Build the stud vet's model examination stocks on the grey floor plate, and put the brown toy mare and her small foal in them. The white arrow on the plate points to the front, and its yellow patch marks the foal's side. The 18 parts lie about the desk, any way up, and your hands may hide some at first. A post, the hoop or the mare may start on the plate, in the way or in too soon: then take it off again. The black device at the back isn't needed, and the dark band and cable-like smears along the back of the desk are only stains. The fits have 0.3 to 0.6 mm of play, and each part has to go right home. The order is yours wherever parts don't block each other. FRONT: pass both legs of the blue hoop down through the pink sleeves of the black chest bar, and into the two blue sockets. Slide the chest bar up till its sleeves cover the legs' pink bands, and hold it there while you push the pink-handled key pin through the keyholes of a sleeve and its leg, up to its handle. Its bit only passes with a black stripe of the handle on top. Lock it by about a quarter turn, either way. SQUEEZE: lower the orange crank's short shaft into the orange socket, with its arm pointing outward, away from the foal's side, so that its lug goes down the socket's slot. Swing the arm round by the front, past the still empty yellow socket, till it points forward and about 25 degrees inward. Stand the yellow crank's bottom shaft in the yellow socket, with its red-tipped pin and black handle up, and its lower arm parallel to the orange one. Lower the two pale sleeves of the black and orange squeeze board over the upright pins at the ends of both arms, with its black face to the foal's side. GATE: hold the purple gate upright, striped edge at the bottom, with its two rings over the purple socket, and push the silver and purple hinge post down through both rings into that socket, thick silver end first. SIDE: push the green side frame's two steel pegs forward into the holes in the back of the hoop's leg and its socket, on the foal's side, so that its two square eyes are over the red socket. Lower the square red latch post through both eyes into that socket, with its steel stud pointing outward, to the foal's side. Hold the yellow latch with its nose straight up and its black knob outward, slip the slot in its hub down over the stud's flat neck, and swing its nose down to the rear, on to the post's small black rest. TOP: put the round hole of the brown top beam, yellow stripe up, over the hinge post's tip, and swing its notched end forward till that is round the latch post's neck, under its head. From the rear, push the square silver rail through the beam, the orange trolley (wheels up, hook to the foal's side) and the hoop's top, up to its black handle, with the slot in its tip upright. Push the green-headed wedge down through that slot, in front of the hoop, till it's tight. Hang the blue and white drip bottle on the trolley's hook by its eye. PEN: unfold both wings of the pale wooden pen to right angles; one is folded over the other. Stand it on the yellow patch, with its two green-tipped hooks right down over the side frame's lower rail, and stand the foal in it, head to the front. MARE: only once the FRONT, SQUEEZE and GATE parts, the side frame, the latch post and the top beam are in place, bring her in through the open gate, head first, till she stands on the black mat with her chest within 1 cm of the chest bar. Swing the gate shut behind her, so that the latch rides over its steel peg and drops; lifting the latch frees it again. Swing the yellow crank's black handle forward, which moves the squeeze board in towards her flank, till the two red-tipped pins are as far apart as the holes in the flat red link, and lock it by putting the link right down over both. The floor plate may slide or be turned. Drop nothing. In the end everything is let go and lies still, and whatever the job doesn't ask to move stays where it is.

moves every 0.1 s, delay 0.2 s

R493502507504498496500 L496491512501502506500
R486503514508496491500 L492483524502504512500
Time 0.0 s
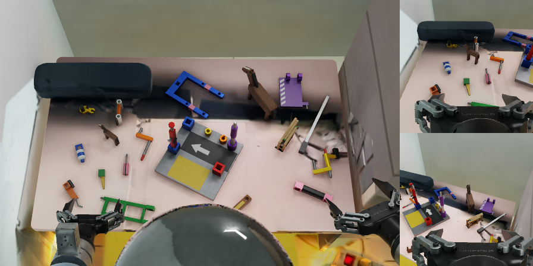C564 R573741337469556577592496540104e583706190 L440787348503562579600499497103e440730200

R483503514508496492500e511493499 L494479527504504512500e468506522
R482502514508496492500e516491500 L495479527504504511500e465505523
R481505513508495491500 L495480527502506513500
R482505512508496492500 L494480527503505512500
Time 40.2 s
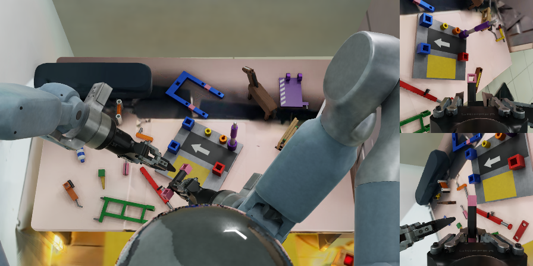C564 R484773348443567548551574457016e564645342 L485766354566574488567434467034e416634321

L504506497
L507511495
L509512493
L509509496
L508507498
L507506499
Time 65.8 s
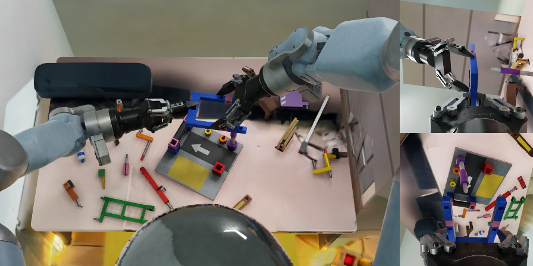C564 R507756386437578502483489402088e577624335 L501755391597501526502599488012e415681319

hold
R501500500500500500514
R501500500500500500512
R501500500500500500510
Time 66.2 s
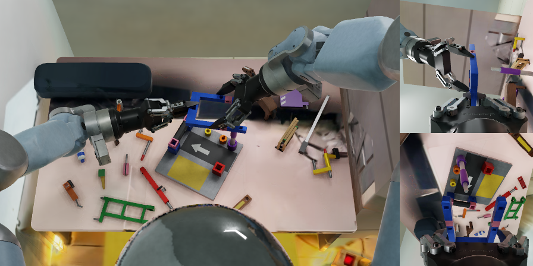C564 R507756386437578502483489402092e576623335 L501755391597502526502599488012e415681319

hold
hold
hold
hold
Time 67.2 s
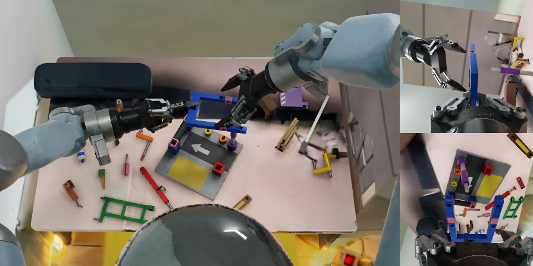C564 R510752386437578502483489402099e578621333 L501755391597502526502599488012e415681319

R505494499
R504495499
R504496499
R504495499
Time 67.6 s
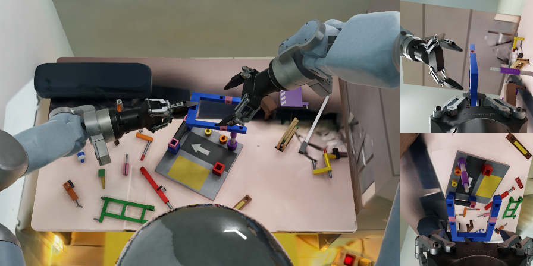C564 R512750386437578502483489402099e579619332 L501755391597502526502599488012e415681319

R503496499
R501498499 Le497503497
Le497503497
hold
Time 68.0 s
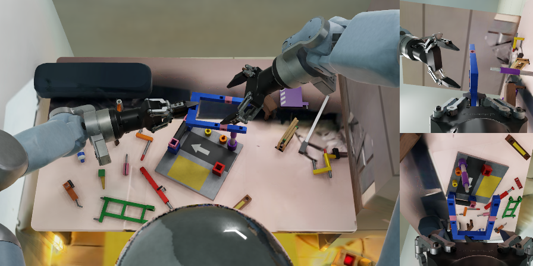C564 R512749386437578502483489402099e579619331 L501755390597502526501599488012e414681319

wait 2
R500499501e500499500
R497497505501504501500e500498499
R493493512501508503500e500496498
R490490516501512504500e499496498
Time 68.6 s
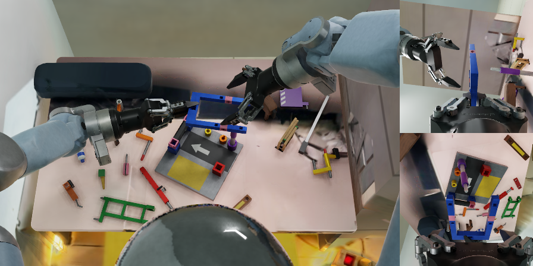C564 R512748387437578504480489402099e579618331 L501755391597502526502599488012e414682319

R490489522501516504500e499494497
R490487523501518505500e499493497
R492486525500520505500e499493496
R496486525499523505500e499492496
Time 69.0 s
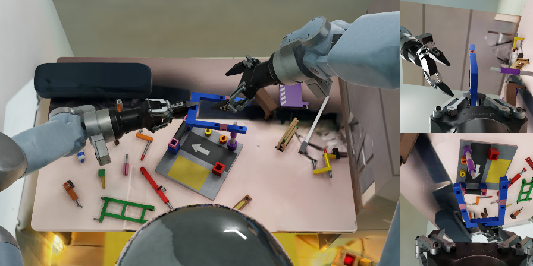C564 R509744396435573520459488409099e579616330 L501755391597502526502599488012e414682319

R501488524498525504500e499491495
R507492518496526503500e499490495
R512495513495527503500e499490495
R518499506493527502500e498490494
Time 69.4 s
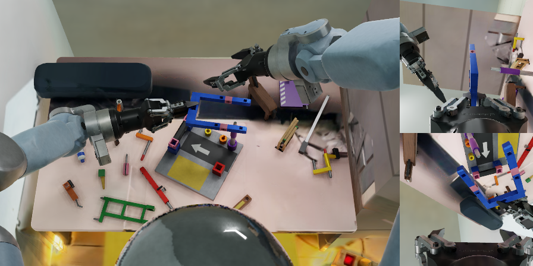C564 R511739407443571541429482432099e580613328 L501755391597502526502599488012e414682319

R522504497491527500500e498490494
R524508489489526499500e499490494
R524511479487525499500e499490494
R525513472486524498500e499490494
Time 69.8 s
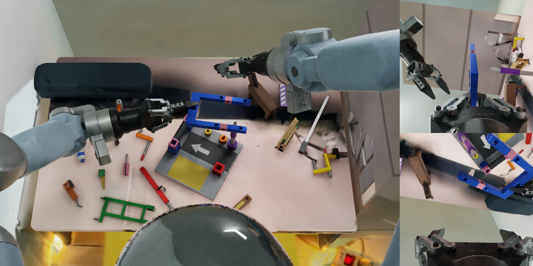C564 R523742407465578552406475475099e580608325 L501755391597502526502599488012e414682319

R523514464485522498500e498491494
R520513458485520498500e498491494
R517512455485518497500e499492494
R513511454485515497500e499493495
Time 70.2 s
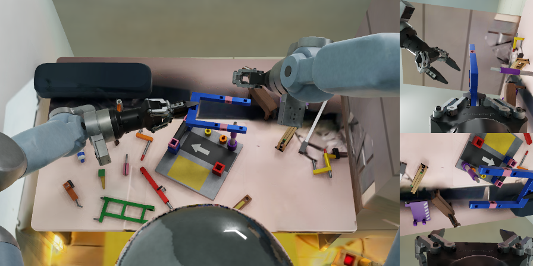C564 R534747394483588544403477509099e580605323 L501755391597502526502599488012e414682319

R509508456486513498500e499494496
R507505460488511498500e499494496
R504503467490508498500e499495497
R501502475493505499500e499497498
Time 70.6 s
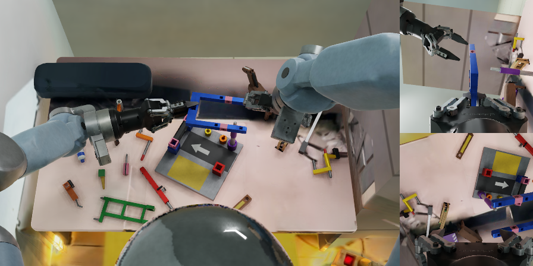C564 R540751376495596527407486533099e580603321 L501755391597502526502599488012e414682319

R500500486496503499500e499498499
R499500494e499499499
R498499499
R498500500
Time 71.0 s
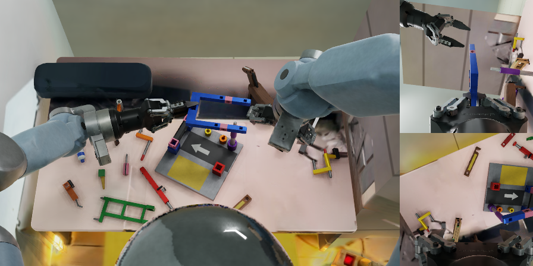C564 R542751370498598521409490539099e580602320 L501755391597502526502599488012e414682319

hold
hold
hold
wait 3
R500515500
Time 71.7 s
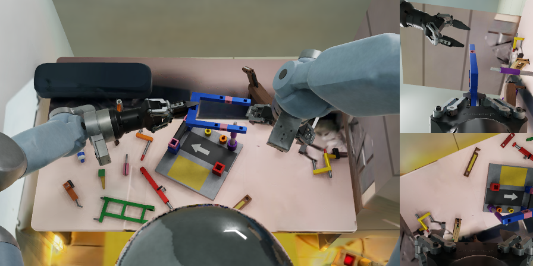C564 R541752370498598521409490539099e579604322 L501755391597502526502599488012e414682319

R500529500
R501533498
R501518500
R501505500
L499497501503501507490
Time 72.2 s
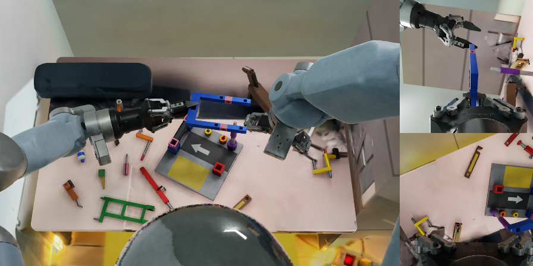C564 R541761369498598520409490539099e578608326 L501755391597502526502599488012e413680319

L497493501506503514490
L496485504508504516490
L497486503508504516490
L498489500508504516490
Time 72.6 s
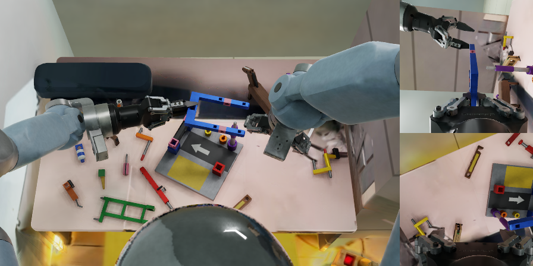C564 R541761369498598520409490539099e578608326 L499754391596516524485599494012e411671320

L497490500508505516490
L496492501508505516490
L496495502508504516490
L498497501508504516490e511462502
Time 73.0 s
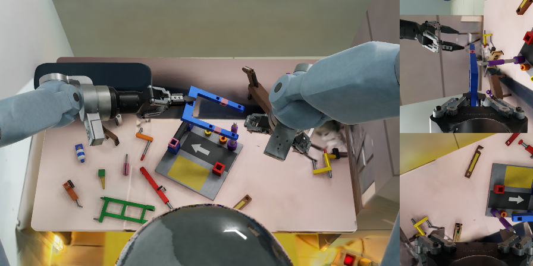C564 R541761369498598520409490539099e578608326 L498751392591537521461592505012e410654321

L498498500508504517490e513463502
L497498501508504517490
L496498501508505516490
L497499501507505517490
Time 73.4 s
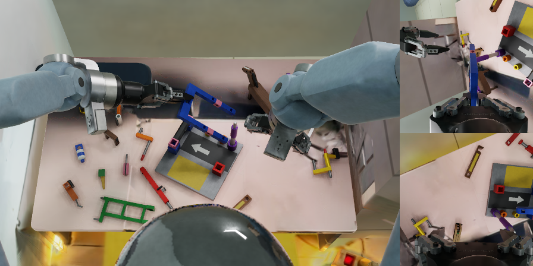C564 R541761369498598520409490539099e578608326 L496751393580556521441579517012e414640321

L496499502508504517490
L497498502508504516490
L496499501508504517490e509479496
L496500501508504517490e508483496
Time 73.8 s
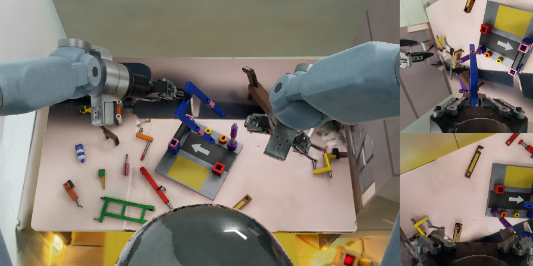C564 R541761369498598520409490539099e578608326 L494751393566572523425560527012e419630321

L500498502508504515490
L499503502508505516490
L497506502508505517490
L495508502507504515490e506499501
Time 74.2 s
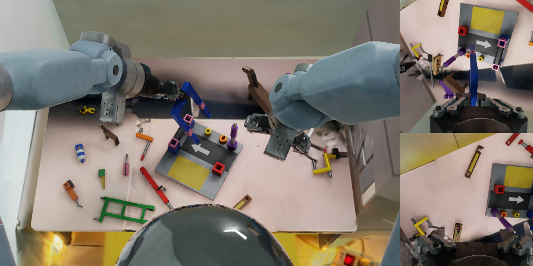C564 R541761369498598520409490539099e578608326 L493752394547584528415536537012e424623320

L496507501506503513490e498505502
L500506501504502509490
L503504499502502505490
L500503500503501505490e494508502
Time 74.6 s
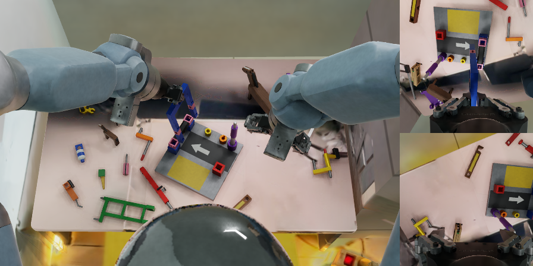C564 R541761369498598520409490539099e578608326 L491755394531589533411515544012e427622321

L497505502504501507490e492511502
L501506499503502507490
L501505500504503508490
L501503501503502505490e500506502
